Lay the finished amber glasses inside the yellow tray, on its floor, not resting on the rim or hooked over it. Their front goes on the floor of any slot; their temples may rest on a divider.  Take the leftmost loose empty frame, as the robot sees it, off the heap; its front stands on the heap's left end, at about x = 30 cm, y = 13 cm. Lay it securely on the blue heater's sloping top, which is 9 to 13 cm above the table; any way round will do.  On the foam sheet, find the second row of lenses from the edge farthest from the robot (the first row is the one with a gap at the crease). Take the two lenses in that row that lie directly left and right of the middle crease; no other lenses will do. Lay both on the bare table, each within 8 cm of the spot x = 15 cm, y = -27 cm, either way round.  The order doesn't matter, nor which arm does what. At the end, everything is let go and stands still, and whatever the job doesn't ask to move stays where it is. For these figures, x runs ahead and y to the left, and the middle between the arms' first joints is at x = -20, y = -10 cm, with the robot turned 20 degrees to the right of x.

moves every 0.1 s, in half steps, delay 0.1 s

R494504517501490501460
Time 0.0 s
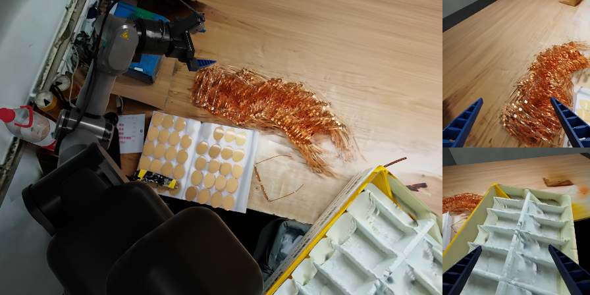C577 R592687187540557572588498452101e506665118 L496721377577559525530501405102e417700306

R488508531503480500460
R478516561507462501460
R471524582510448502462
R468526596511440503475
R465526602511438503490
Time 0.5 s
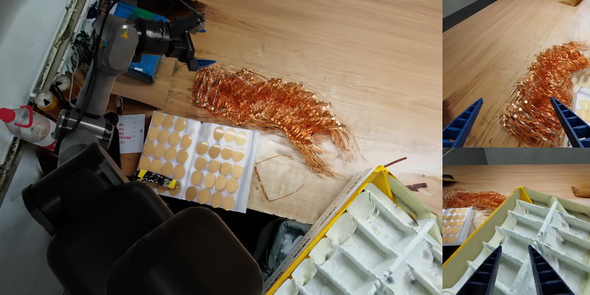C577 R586691201515553583598501481036e518668119 L496721377577559525530501405102e417700306

R465526602511436503500
R464526600511436503500e630484541
R459530607504438501500e630470552
R455538609496442499500
R447534611487452493500
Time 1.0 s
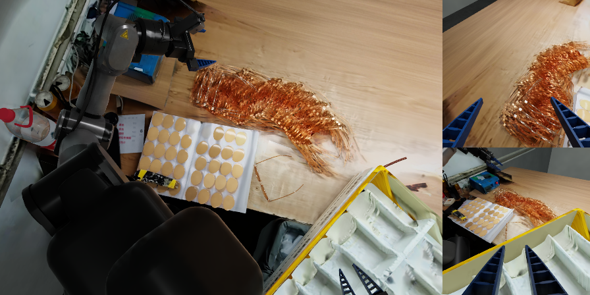C577 R576699226466547581593502538030e548667130 L496721377577559525530501405102e417700306

R440534613479462490500
R431536610469478483500
R427534605461488477500
R420534598455496471500
R421532600452504468500
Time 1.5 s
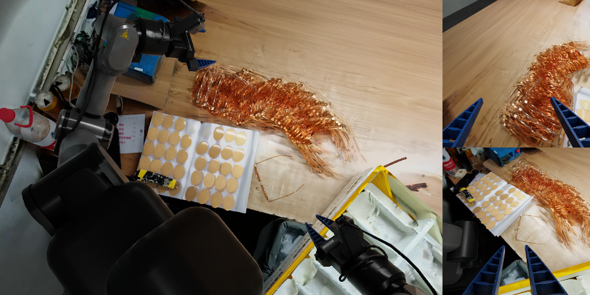C577 R560711253458572555584508553030e570664154 L496721377577559525530501405102e417700306

R417546595449504466500
R419560597448504464500e523496738
R433582574456502470500e493496704
R459604549463502474500
R479624521469504483500
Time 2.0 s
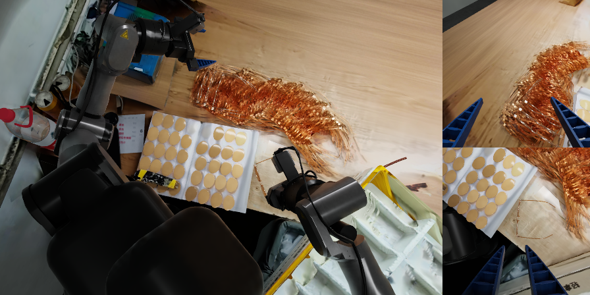C577 R544730273484597520590506542030e577665198 L496721377577559525530501405102e417700306

R489630506477502488500
R497628494480504491500e466532548
R496622493482504493500e463526548
R501584499487502493500
R499556499492500494500
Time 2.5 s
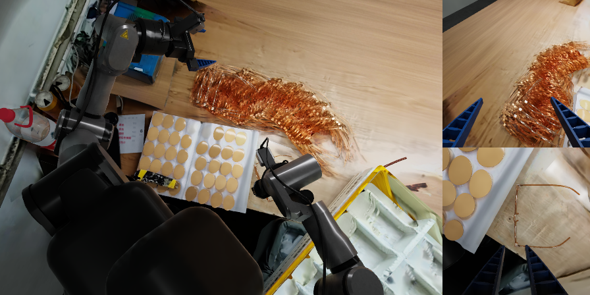C577 R542759275494600502592505538030e568674215 L496721377577559525530501405102e417700306

R497528500
R496510499e499494507
Re503490503
R504498501
R504500501
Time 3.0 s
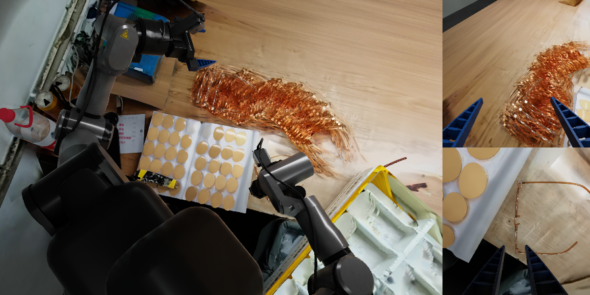C577 R541766274496600498592504538030e565675219 L496721377577559525530501405102e417700306

hold
hold
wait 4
R500514497500500500494
R497530494500500500494
R494548491
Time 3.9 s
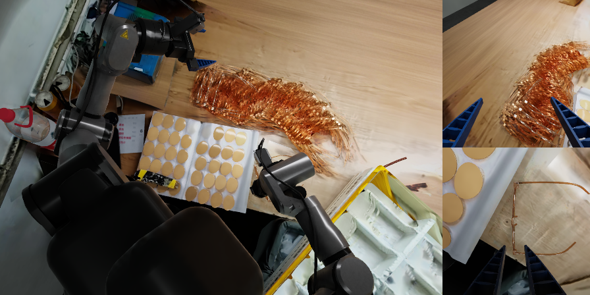C577 R542767275497600499592503538026e565676219 L496721377577559525530501405102e417700306

R492554491
R493546493e489514506
R493534496e490508507
R497516500500500500475
R497506500500500500475
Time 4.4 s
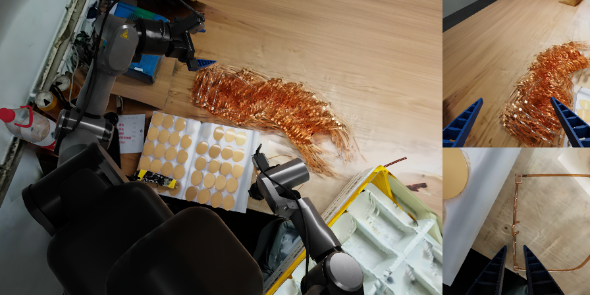C577 R542777274497600499592503538018e562679220 L496721377577559525530501405102e417700306

R496502499499500501489
R496502499
R496502499
R496502499
R496502499
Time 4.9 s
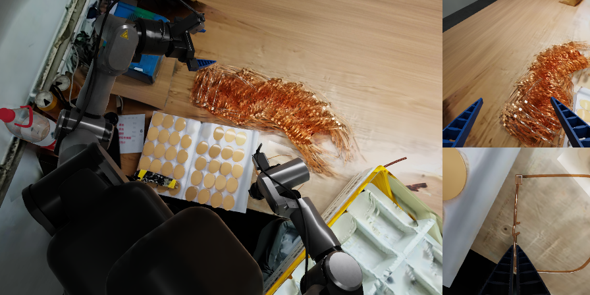C577 R542778274496600499593504538003e562679220 L496721377577559525530501405102e417700306

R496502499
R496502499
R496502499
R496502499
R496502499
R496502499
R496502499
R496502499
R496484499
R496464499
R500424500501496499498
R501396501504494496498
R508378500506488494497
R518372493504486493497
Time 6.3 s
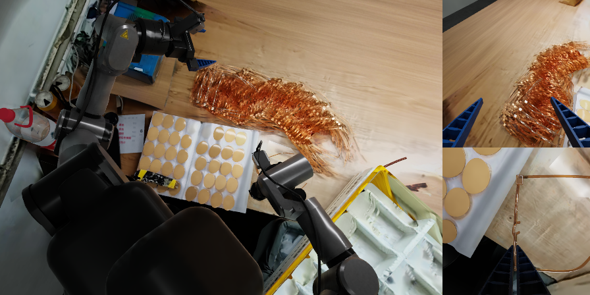C577 R541764273497600499592503539003e566673218 L496721377577559525530501405102e417700306

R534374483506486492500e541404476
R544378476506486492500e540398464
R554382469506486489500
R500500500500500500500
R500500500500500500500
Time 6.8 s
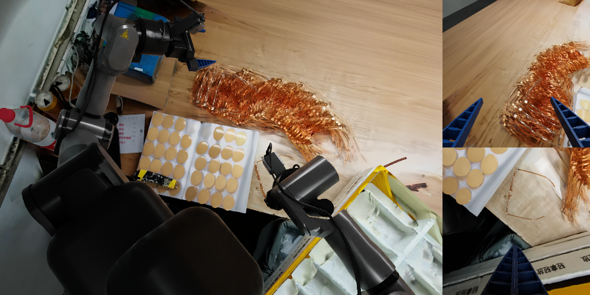C577 R549734268504600503586495550000e576651210 L496721377577559525530501405102e417700306

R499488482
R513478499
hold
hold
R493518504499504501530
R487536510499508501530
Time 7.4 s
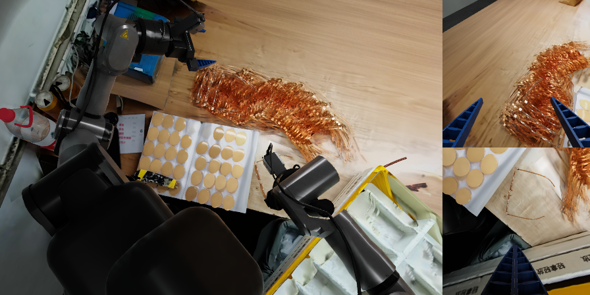C577 R549734267504600502586496550004e576652211 L496721377577559525530501405102e417700306

R473574518497514506521
R462602527496520510500e470544546
R459616524494522511500e463552548
R467612524494520506500
R476588513496514504500
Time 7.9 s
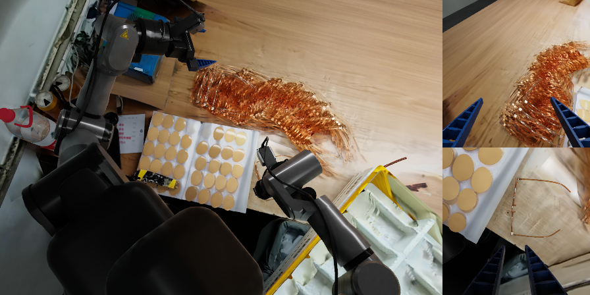C577 R543755274498600500593502537030e570661219 L496721377577559525530501405102e417700306

R484562501497506503500
R496530499
R494510497
hold
hold
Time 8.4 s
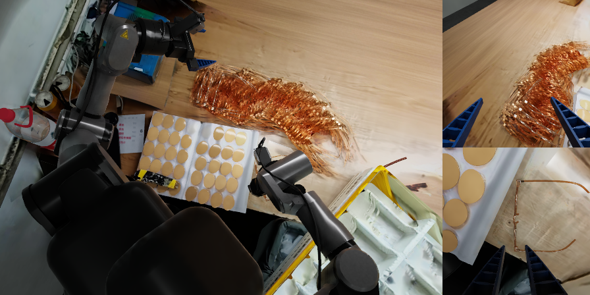C577 R540765275497600499595503532030e566669222 L496721377577559525530501405102e417700306

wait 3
R500518500500500500494
R499534499500500500494
R497548494
R497556494
R499548496
R499534496
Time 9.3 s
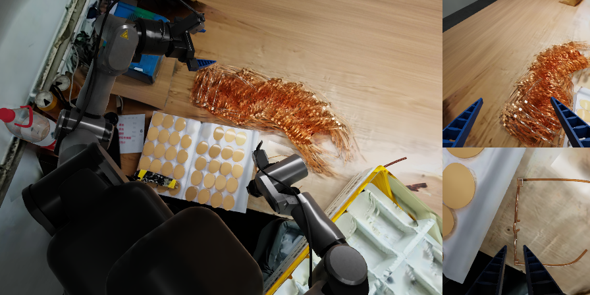C577 R540775275497600499595503532024e563673223 L496721377577559525530501405102e417700306

R499516499500500500476
R500506497500498500476
R500502500500498500489
hold
hold
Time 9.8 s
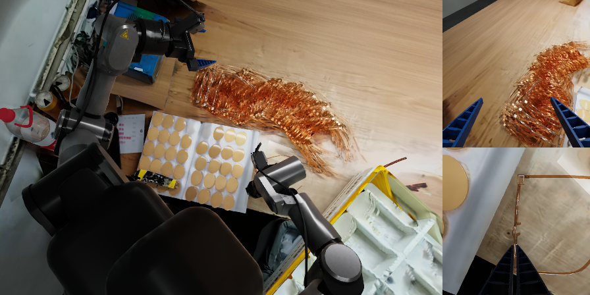C577 R540778275497600499594503533003e562675223 L496721377577559525530501405102e417700306

hold
R507484499
R513466496
R524426499501498499497
R525396500503494497497
R528376500504490493497
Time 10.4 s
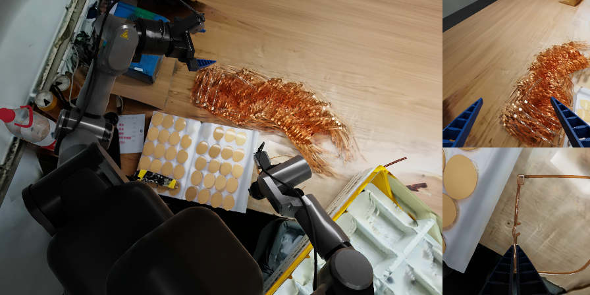C577 R541772273496600498594504534003e565672222 L496721377577559525530501405102e417700306

R527368493506486492497
R534370483506484492497
R543374475506484492497
R547376471507484490497
R547374471507486490497
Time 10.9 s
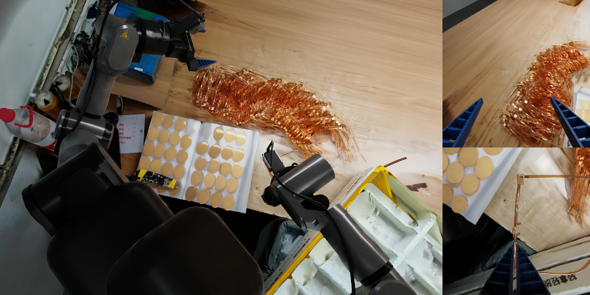C577 R550737268502600502589497546003e575650212 L496721377577559525530501405102e417700306

R546374469506486492497
R547376471506486492497e506408438
R560388461507484490497e503412424
R574396453507484487497
R588430436506486489497
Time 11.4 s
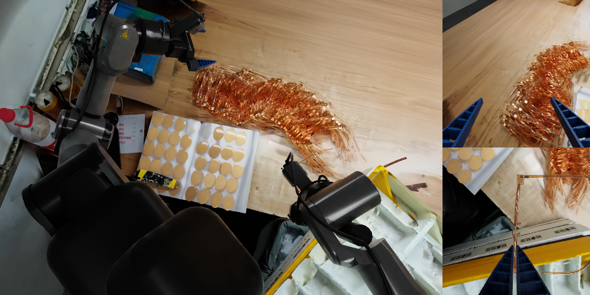C577 R562708258508599507580489559003e579631194 L496721377577559525530501405102e417700306

R598456429507486490497
R603482422506488492497
R604492420504488493497
R604500417504490493497
R605504419504492493497
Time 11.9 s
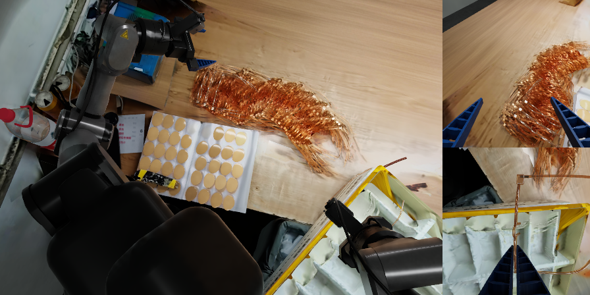C577 R588700240515598514568480570003e577627168 L496721377577559525530501405102e417700306

R581540434501494496497
R558574451501496496497
R524572471
R507552485
R500524497
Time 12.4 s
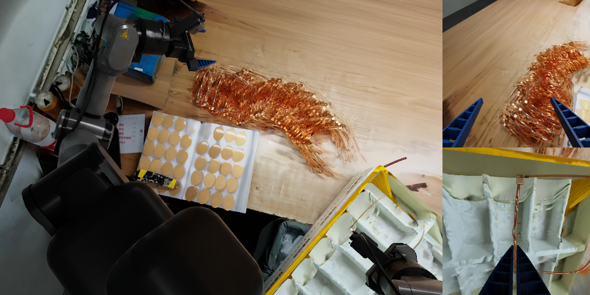C577 R603711228518597516563476574003e573629155 L496721377577559525530501405102e417700306

R499508499
hold
hold
R500520500
R500540497500502500497
R496564493
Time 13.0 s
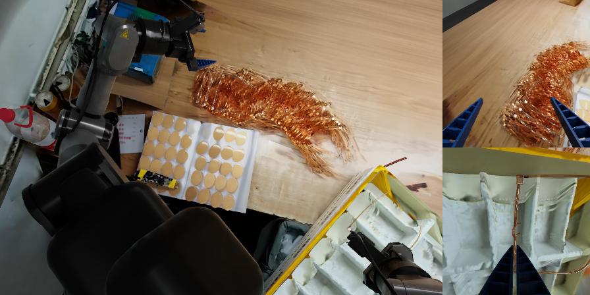C577 R604717228519597517563475573003e574631156 L496721377577559525530501405102e417700306

R494574494
R494560494
R496540496
R500518500500502500514
R499506499500502500510
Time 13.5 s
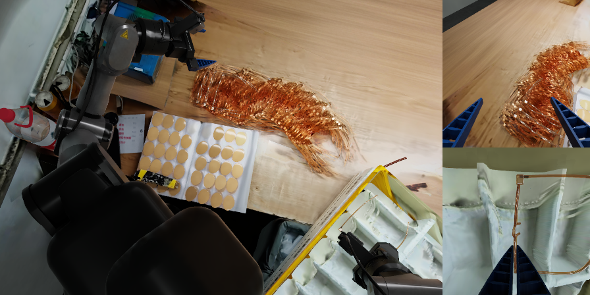C577 R603730227518597516564476573005e575635158 L496721377577559525530501405102e417700306

R499502499499500501506
R497502497
R497502497
R497502497
R497502497
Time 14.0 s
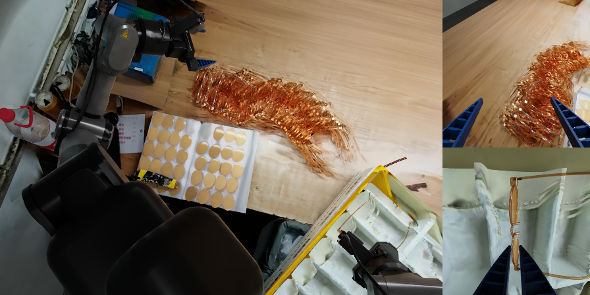C577 R603730227518597516564476573012e576635158 L496721377577559525530501405102e417699306

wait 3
R496486496 L497506497507514507460
R493470493 L497510494515528513460
R490438490 L496516493520540517460
R490410490 L494520491524548521472e471442545
R493396496504500496500 L493520493525550523484e471434548
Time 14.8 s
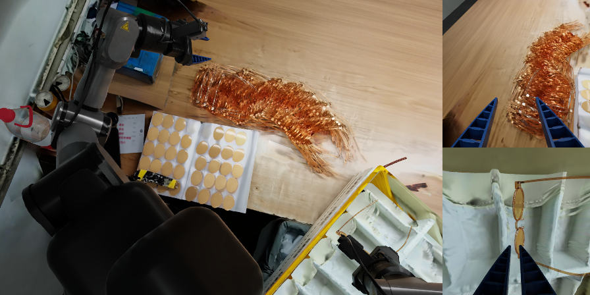C577 R600725224516598514565479573012e574633156 L496723376576563517511513401057e417696309

R494396497506500494500 L486526491527550527494
R499422499504500496500 L492524491525550526500
R501446501 L494518491525552523500
R504470504 L494518491525552523500e501446538
R507484507 L493520493525550523500e498442535
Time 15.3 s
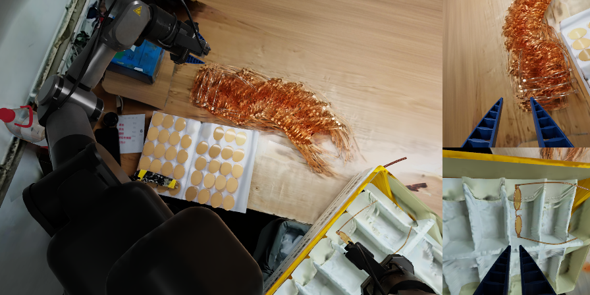C577 R597705222517598514565478573012e569627150 L494729373563578499455535418041e415683320

R507492504 L489524494527550524500
R507494504 L492522491527550524500
R507494504 L493518493527552524500e513460524
R506494506 L494518491527552524500e510456524
R504496504 L492520494527552524500
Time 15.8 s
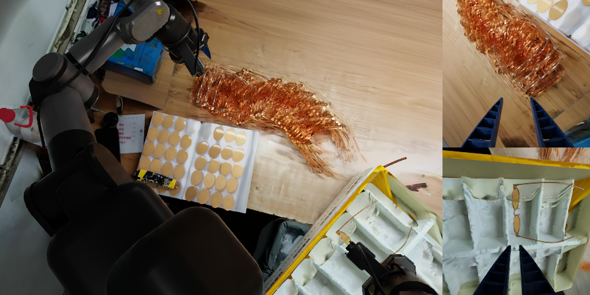C577 R598704222517597515565477573012e569626150 L491734372542591495417536458041e417672327

L494522491527552524500
L496524493528552523500
L496526493527552521500e508472511
L496538493525550523500e510474513
L493546496527550524500
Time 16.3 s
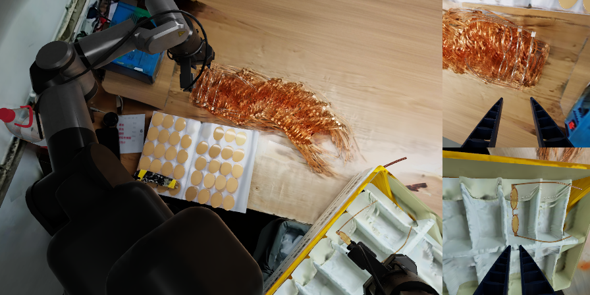C577 R598704222518597515565477573012e569626150 L490741370521598504403521510041e420668330

L501546496517532514500
L509542497506514506500
L503524500501506501500
L501508499e503494503
hold
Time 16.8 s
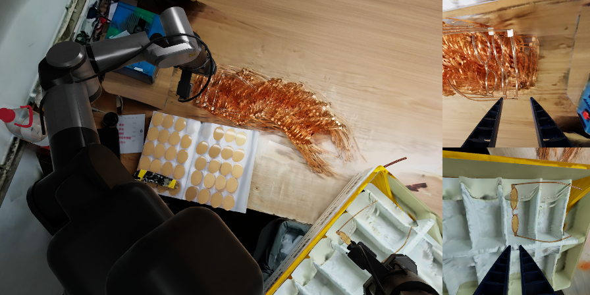C577 R598704222518597515565477573012e569626150 L490750370514599510406510531041e423669331

hold
hold
hold
L503514503507500496476
L507530504514500494476
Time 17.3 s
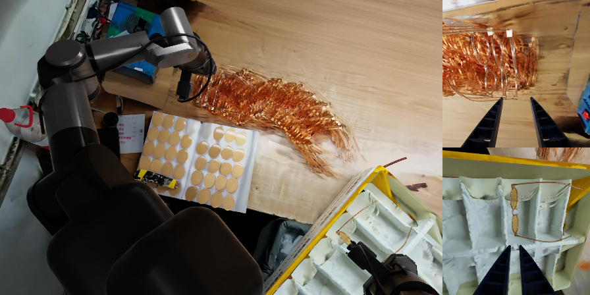C577 R598704223518597515565477573012e569626150 L489750370514599510406510532041e423668331

L500542500511500497487
L504542499
L503538503
L503534506
L503518503501500499483
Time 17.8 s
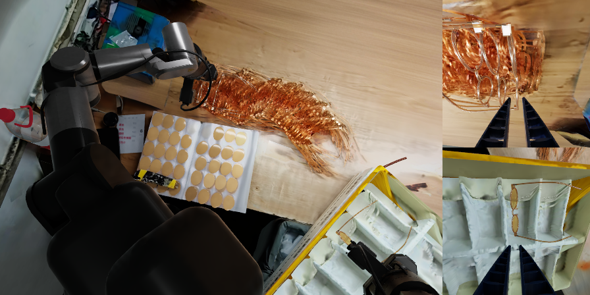C577 R598704223518597515565477573012e569626150 L491759371517597518406510532017e423673329

L500506500501500499483
L497502500500500500495
hold
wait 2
L499482501
L499464501
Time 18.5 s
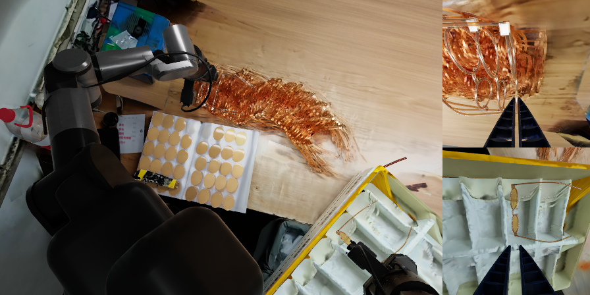C577 R598704223518597515565477573012e569626150 L491760372517597518406511532004e423673329

L501434501
L501416501
L474414520503500503498
L446424533504500507498
L413452549506500511498
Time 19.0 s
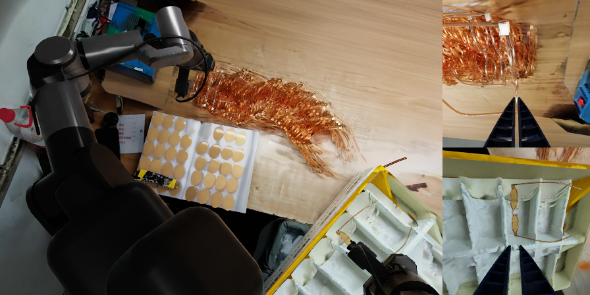C577 R598704223518597515565477573012e569626150 L487743374516597519406509532004e418663331

L395472556504500513498
L383482561504498516498
L385480563506498514497
L386480561504496513497
L383480561506496514497
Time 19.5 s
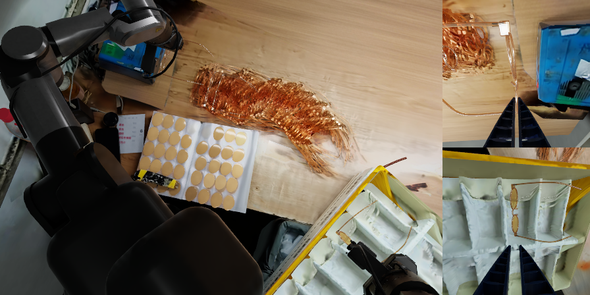C577 R598704223518597515565477573012e569626150 L461736389504597523406497533004e410651329

L386484561506498514497
L385486560506498514497
L386494558504496513497
L386498561504496513497
L396514554504496513497
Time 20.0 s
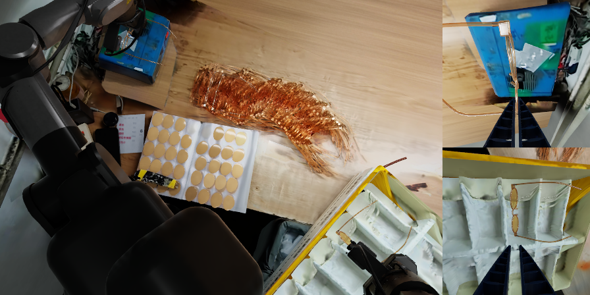C577 R598704223518597515565477573012e569626150 L431732405492596527407483532004e408647328

L408524549503498511497
L449536528
L483538511
L501524501
L499508499
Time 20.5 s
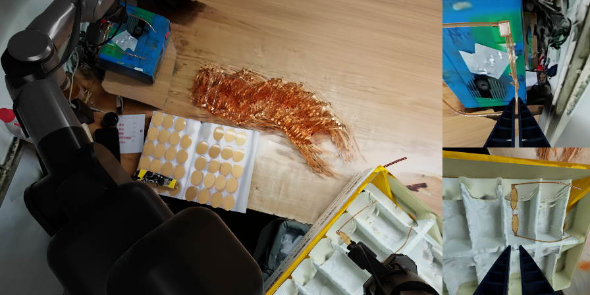C577 R598704223518597515565477573012e569626150 L416738413486595529408477531004e411655329

hold
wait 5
L499516504494498503497
L496534510489496506497
L504540507490496501497
L510532504
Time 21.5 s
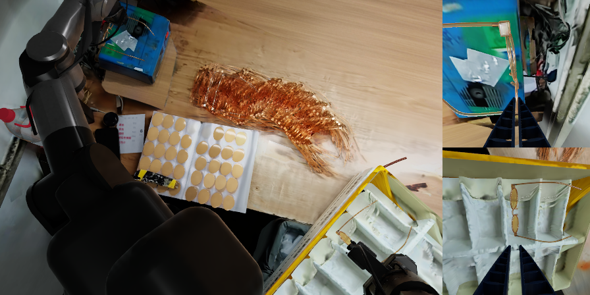C577 R598704223518597516565477573012e569626150 L414743414483596524408476531004e418660331

L503518500500498500519
L501506499499498501519
L500502500499500501514e508502503
hold
hold
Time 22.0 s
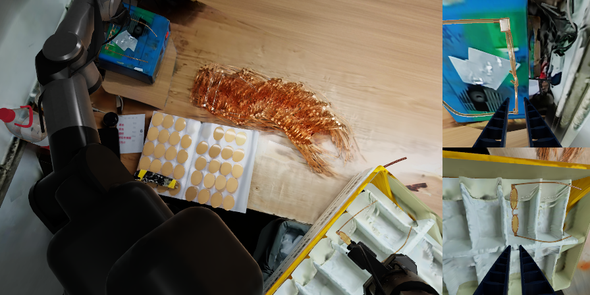C577 R598704223518597516565477573012e569626150 L415746414483596523407476529022e424662333

hold
L503482494
L507464490
L519448465499496499530
L534444438497492497530
L547468411494490497517
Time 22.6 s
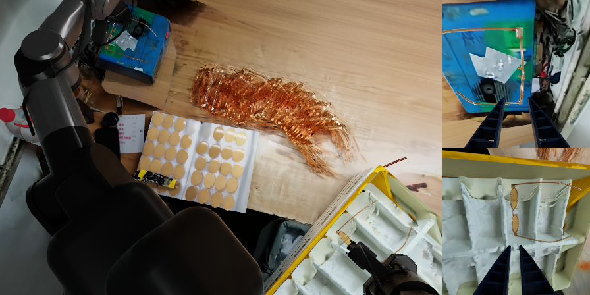C577 R598704223518597516565477573012e569626150 L419739409484596522406479526042e415656330

L558494393493484496500
L562512383492482494500
L563512387494482494500
L567518389494482494500
L570520392493482493500
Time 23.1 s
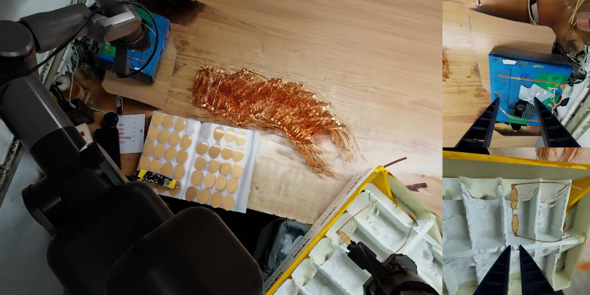C577 R598704223518597516565477573012e569626150 L436738382487598514402485509051e405643326

L572526393494482491500
L570530395494482494500
L574532393493482493500e501554504
L580530396493482490500
L580530396493482490500
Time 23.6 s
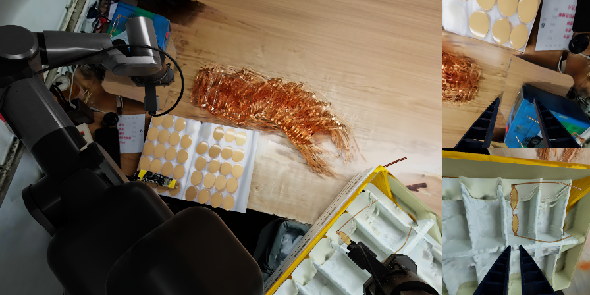C577 R598704223518597516565477573012e569626150 L454746354491599506401492490051e406648326

L579530395494482491500
L579532395496482490500
L579534395494482489500e542560509
L555552404493488493500e540552503
L533568420497494497500
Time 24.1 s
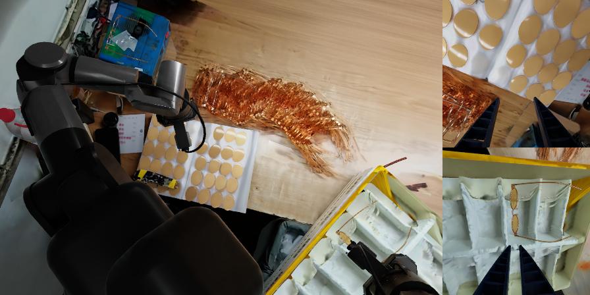C577 R598704223518597516565477573012e569626150 L473755327499600501404499471051e412666327

L512560441
L502544462
L496522487e507498504
L497508497e506486509
L500498508
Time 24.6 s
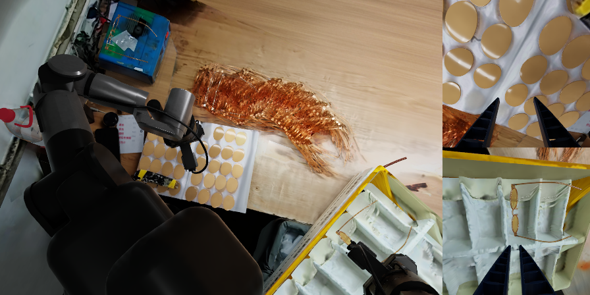C577 R598704223518597516565477573012e569626150 L475766316500600499405500469051e416675326

hold
hold
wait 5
L500512497500502500500
L499524496500504500500
L500526494
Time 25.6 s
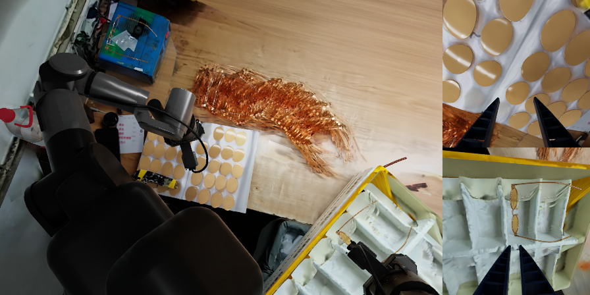C577 R598704223518597516565477573012e569626150 L475767317500600500405500470051e417674326

L499524496e508500503
L500518497e510494507
L499510501
L501504501500502500460
L500502500500502500460
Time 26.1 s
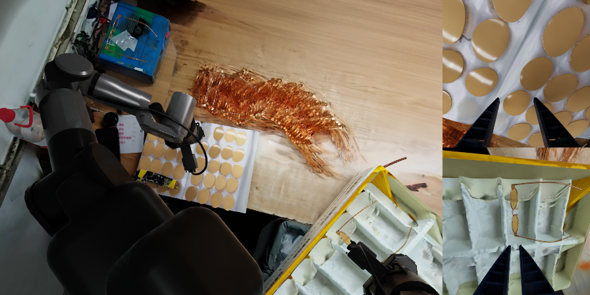C577 R598704223518597516565477573012e569626150 L475772316500600500404499471051e418675326

L499502499500500500463
L499502499500500500463
L499500499500500500463
hold
L501482496
L504464496
